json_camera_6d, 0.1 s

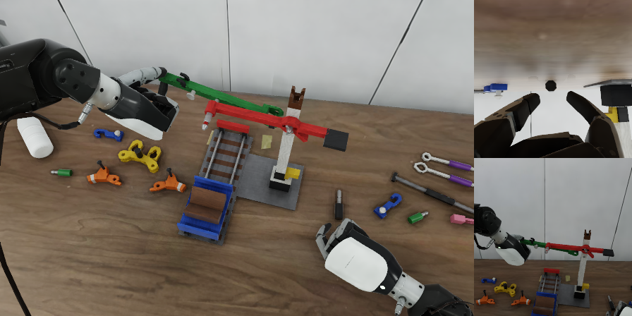R 208 143 751, 11 -55 83, -99 -13 4, 31, tips -9 129 179, -6 181 173, -12 129 110, -34 125 105, -51 127 109. L -134 -149 686, 35 -79 50, 0 53 85, 13, tips 50 140 168, 46 174 162, 41 132 105, 62 128 97, 78 128 96. Camera 759, -1 -47 -88
{"right": {"position": [0.208, 0.143, 0.751], "rotation": [-0.086, 0.826, 0.557, -0.990, -0.132, 0.043], "gripper": 0.031, "thumb": [-0.009, 0.129, 0.179], "index": [-0.006, 0.181, 0.173], "middle": [-0.012, 0.129, 0.110], "ring": [-0.034, 0.125, 0.105], "little": [-0.051, 0.127, 0.109]}, "left": {"position": [-0.134, -0.149, 0.686], "rotation": [0.936, 0.297, -0.186, 0.000, 0.532, 0.847], "gripper": 0.013, "thumb": [0.050, 0.140, 0.168], "index": [0.046, 0.174, 0.162], "middle": [0.041, 0.132, 0.105], "ring": [0.062, 0.128, 0.097], "little": [0.078, 0.128, 0.096]}}

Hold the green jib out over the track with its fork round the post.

{"right": {"position": [0.187, 0.156, 0.744], "rotation": [-0.087, 0.833, 0.546, -0.989, -0.138, 0.053], "gripper": 0.032, "thumb": [-0.009, 0.130, 0.178], "index": [-0.006, 0.181, 0.173], "middle": [-0.012, 0.129, 0.110], "ring": [-0.034, 0.125, 0.105], "little": [-0.051, 0.127, 0.109]}, "left": {"position": [-0.134, -0.149, 0.686], "rotation": [0.936, 0.297, -0.186, -0.001, 0.533, 0.846], "gripper": 0.000, "thumb": [0.051, 0.139, 0.168], "index": [0.046, 0.173, 0.162], "middle": [0.041, 0.132, 0.105], "ring": [0.062, 0.128, 0.097], "little": [0.078, 0.128, 0.096]}}
